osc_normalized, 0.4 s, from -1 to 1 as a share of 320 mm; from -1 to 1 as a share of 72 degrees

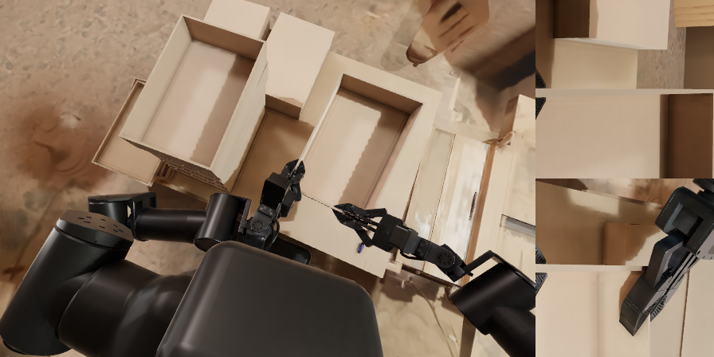R 271 -131 281, 14 80 -58, 99 -6 16, 6. L 347 17 271, 87 -12 -48, -8 -99 10, 6. Camera 157 29 951, 18 7 -98, 39 -92 0

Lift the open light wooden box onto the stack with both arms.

[0.000, 0.034, 0.065, -0.001, -0.005, -0.012, 1.00, 0.008, 0.030, 0.066, 0.002, -0.004, -0.011, 1.00]
